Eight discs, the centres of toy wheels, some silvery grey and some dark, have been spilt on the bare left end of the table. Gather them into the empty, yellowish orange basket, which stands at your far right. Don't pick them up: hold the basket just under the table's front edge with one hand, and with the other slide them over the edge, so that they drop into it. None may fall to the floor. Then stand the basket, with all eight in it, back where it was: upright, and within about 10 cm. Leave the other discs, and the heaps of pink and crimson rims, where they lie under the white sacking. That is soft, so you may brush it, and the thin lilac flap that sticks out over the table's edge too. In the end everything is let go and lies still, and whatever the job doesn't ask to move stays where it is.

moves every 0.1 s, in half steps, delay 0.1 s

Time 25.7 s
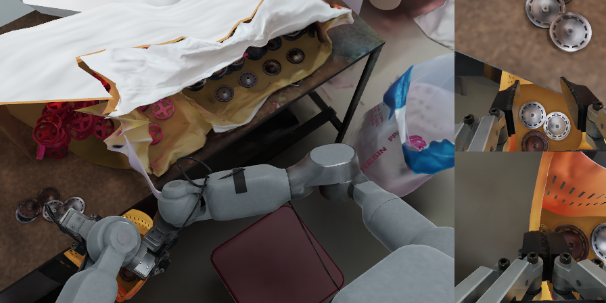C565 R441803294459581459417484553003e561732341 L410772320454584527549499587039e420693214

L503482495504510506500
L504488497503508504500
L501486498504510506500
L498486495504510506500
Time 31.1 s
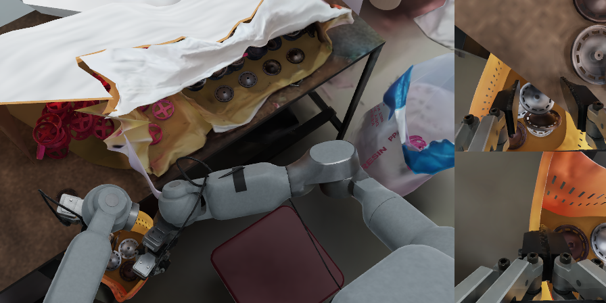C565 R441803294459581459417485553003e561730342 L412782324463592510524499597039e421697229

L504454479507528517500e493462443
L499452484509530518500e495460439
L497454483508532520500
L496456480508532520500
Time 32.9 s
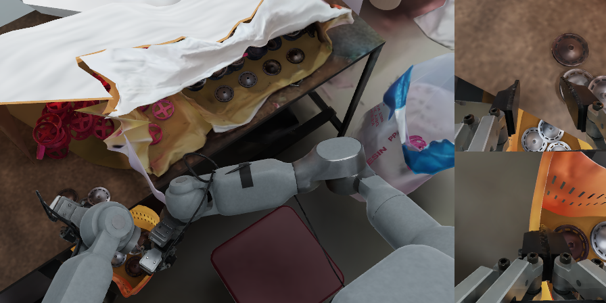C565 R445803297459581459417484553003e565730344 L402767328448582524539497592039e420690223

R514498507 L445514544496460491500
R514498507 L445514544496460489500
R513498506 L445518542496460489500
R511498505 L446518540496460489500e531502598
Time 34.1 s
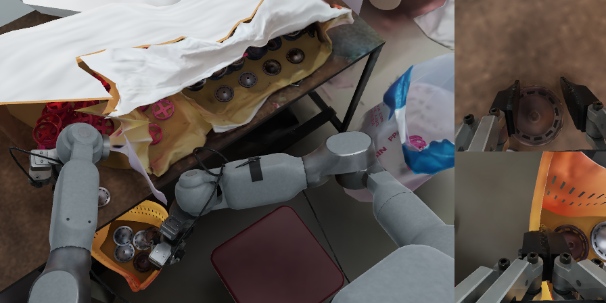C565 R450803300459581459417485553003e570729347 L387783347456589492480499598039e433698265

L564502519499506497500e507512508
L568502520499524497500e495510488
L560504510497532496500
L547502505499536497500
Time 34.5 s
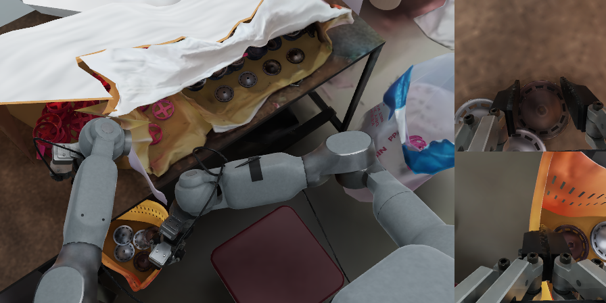C565 R450803301459581459417484553003e570729347 L399783351456590495488500599039e434699266

L534502504501538498500
L530502499499538497500
L530500497499538497500
L530500495500538500500
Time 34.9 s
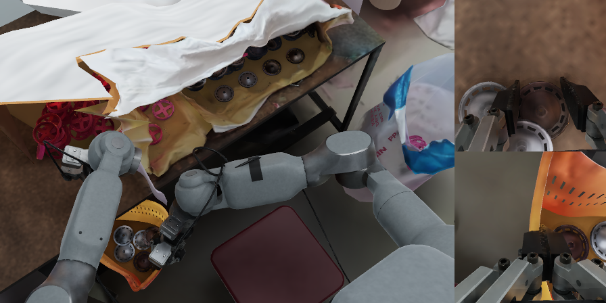C565 R450803300459581459417485553003e570729347 L406783351458591507515500599039e429698258

L528502494500538500500
L529502492499538497500
L526500488499536497500
L525500486498536499500
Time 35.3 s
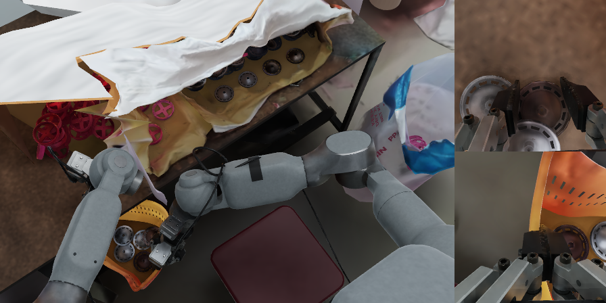C565 R450803300459581459417485553003e570728347 L411783350462591518541499591039e425697249

L529500483498538499500
Re497490505 L529500481499538497500
Re497490505 L531500473497536496500
L534500468496536498500
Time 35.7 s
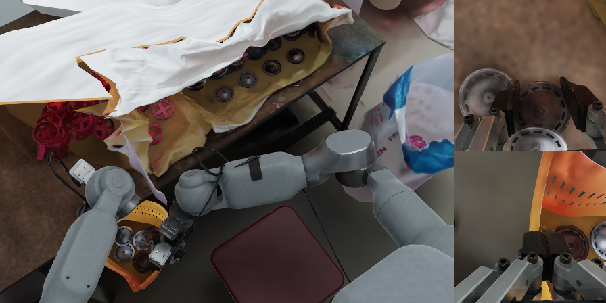C565 R450803300459581459417485553003e570728348 L416783347470592526564499577039e422695239

L537500462496528498500
L537502458497518496500
L537500458497504496500
L534500459498492499500
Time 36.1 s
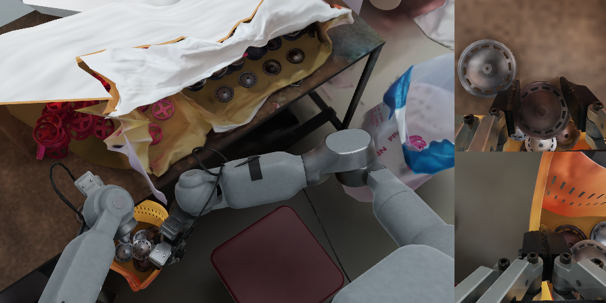C565 R450803301459581459417484553003e570727348 L423783339476593529576499565039e420693230

L521480459504488506500
L504460455508490511500
L487448460514490516500
L478446469515490519500
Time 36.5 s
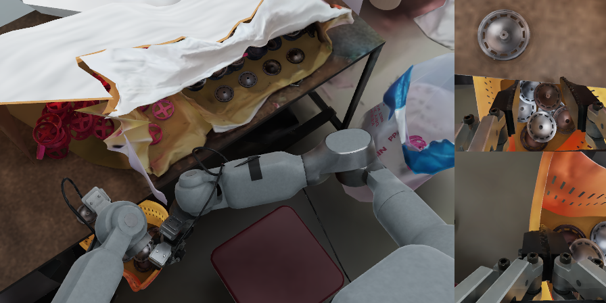C565 R450803300459581459417485553003e570727348 L425778331469590531570500571039e420692223

L481456471513492515500
L490474484507496508500
L490480484505496507500
L485474486506494510500
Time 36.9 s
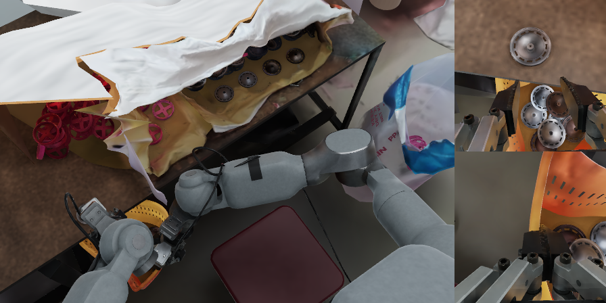C565 R450803300459581459417485553003e570727348 L421771327460584537567499574039e420691215

L486476484505494507500
L490482488504496506500
L488484487504496506500
L492486489504496506500
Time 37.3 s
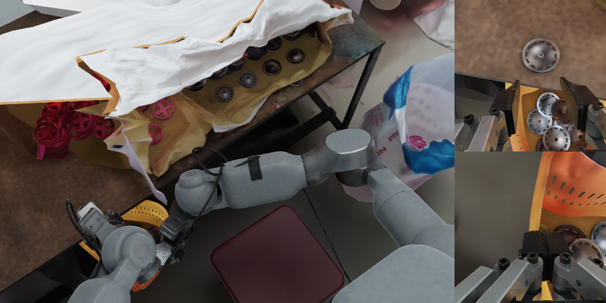C565 R450803300459581459417485553003e570727348 L419767325454580539564499577039e420690212

L490488488502496505500
L494490490503498504500
L489488490504496504500
Re497490505 L495492493
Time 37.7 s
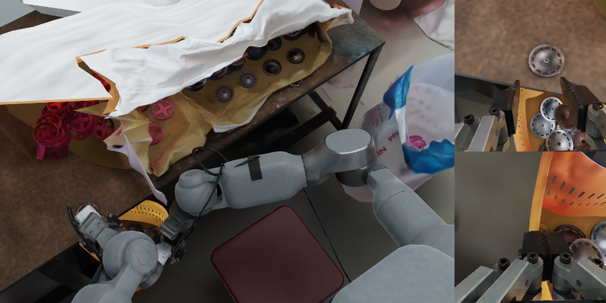C565 R450803300459581459417485553003e570727348 L417764323451577540563499578039e420690210

Re497490505 L498498495
L498500495
L497500496
L497500496
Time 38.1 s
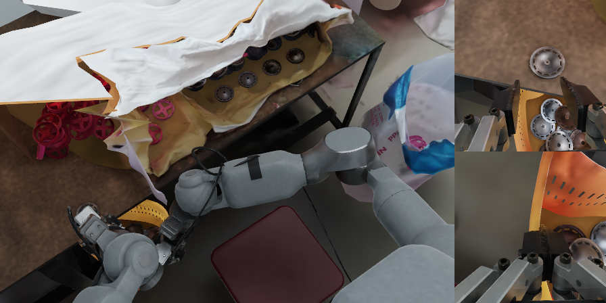C565 R450803301459581459417484553003e569726348 L417763323451577541562499578039e420690209

hold
hold
hold
hold
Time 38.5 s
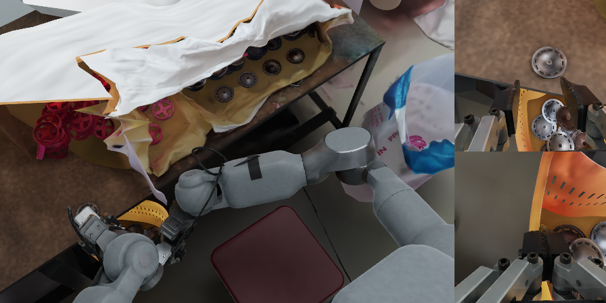C565 R450803300459581459417485553003e569726348 L417763323450577540562499578039e420690210

hold
L483510512496488494500
L468518524493478487500
L457514537494474486500
L453514537494472486500
L453514537494470486500
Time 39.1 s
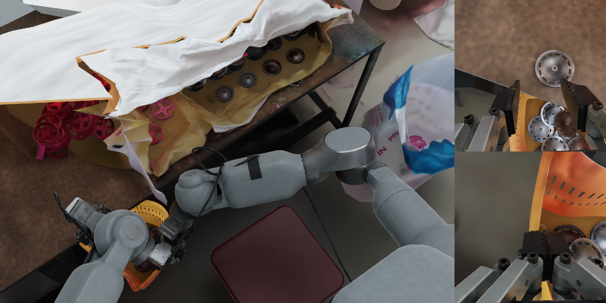C565 R450803300459581459417485553003e569726349 L412768327453583529550499587039e420691220

L455516536494470486500
L455520536494472486500
L454526533494472486500e509496567
L462540526496480491500e509500554
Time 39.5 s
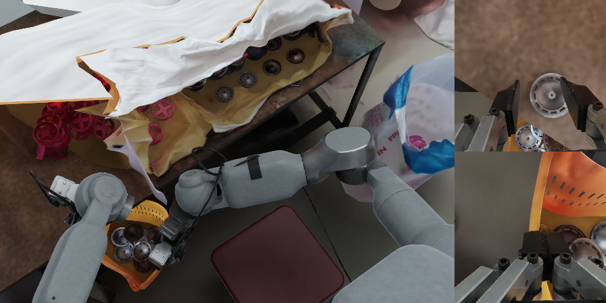C565 R450803300459581459417485553003e569726349 L404772333458589515531499595039e421692233

L467544522497488496500
L482548513500494496500
L491544509
L519528498499502497500
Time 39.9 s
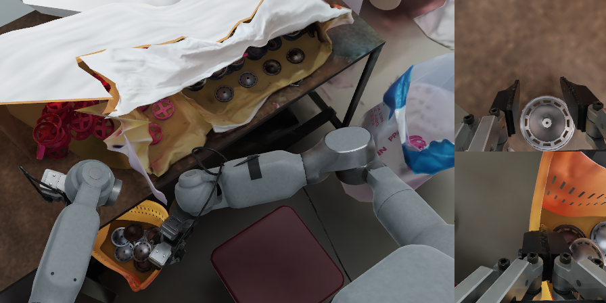C565 R450803300459581459417485553003e569726349 L398780337460591510523500597039e422693241

L547516492499506497500
L561506490500512496500
L562504484498516495500
L556502481497520496500
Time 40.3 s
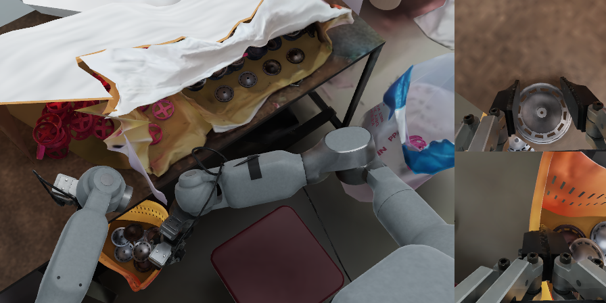C565 R450803300459581459417485553003e569726349 L407783336462592512528499596039e422694239

L556502481497524496500
L550502480499528497500
L549502482501530498500
L536478478506522505500
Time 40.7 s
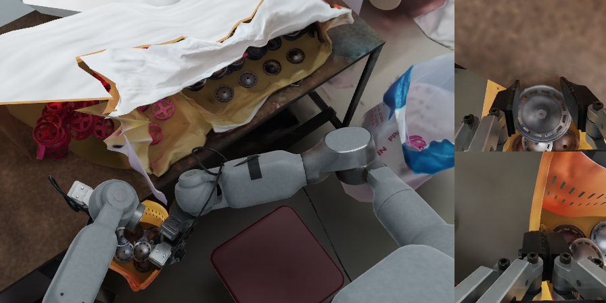C565 R450803300459581459417485553003e569726349 L417783331466593516544501590039e421693233

L525456477510516512500
L508438479515516519500
L494432477519518525500
L491434473519518525500
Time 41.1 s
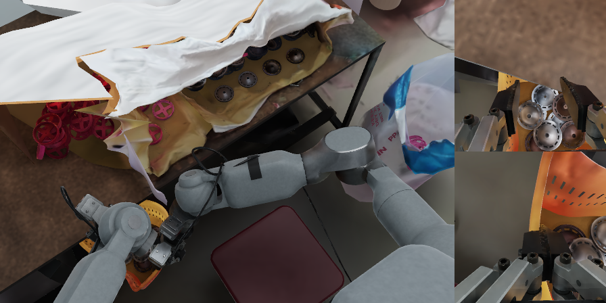C565 R450803300459581459417485553003e569726349 L418774326458586528555500584039e420691222

L496434476518518522500
L504462488512510513500
L510490498504504502500
L507500504
